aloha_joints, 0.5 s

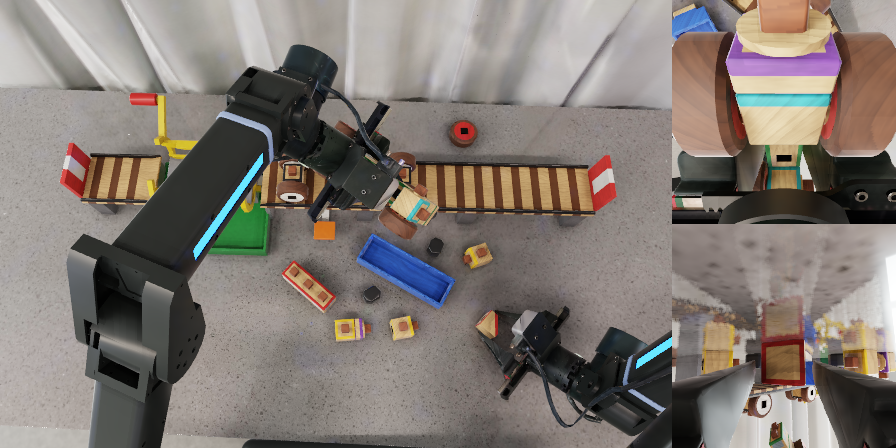R joints -35 141 25 40 -60 -73, 256 -248 23, 59 64 -49, -73 68 1, 45. L joints -23 139 121 -60 47 112, 420 -65 226, -16 -73 -66, 69 -56 45, 31. Camera 150 3 845, 33 1 -94, -1 -100 -1
[-0.404, 2.418, 2.108, -1.049, 0.814, 1.949, 0.37, -0.610, 2.460, 0.437, 0.699, -1.054, -1.271, 0.54]

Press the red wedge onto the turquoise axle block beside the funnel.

[-0.404, 2.418, 2.108, -1.049, 0.814, 1.949, 0.00, -0.570, 2.493, 0.430, 0.826, -1.024, -1.188, 0.50]
